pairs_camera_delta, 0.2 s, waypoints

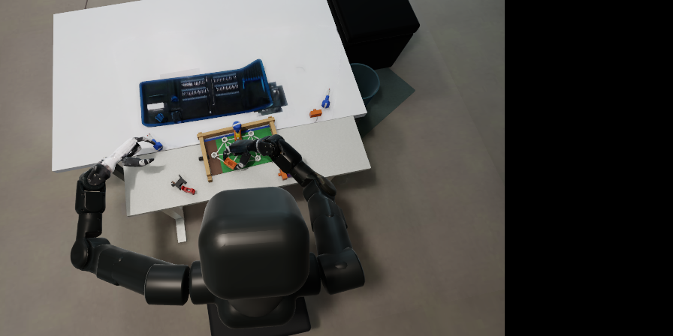R -86 -15 1188, -48 77 43, -78 -59 18, 46, tips -34 81 169, -36 146 180, -33 94 115, -52 95 113, -70 99 108. L -358 -57 1074, 87 10 49, -1 -98 22, 51, tips 3 83 166, 5 153 179, 14 99 112, 32 102 111, 50 107 111. Camera 1151, -1 -31 -95

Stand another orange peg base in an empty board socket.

R: position x=+0 y=+2 z=+2 grip=+23 thumb thumb_x=+0 thumb_y=-3 thumb_z=+0 index index_x=+0 index_y=+9 index_z=+0 | L: rotation rx=+0.0 ry=+0.1 rz=+0.0 grip=+6 index index_x=+0 index_y=+0 index_z=+0
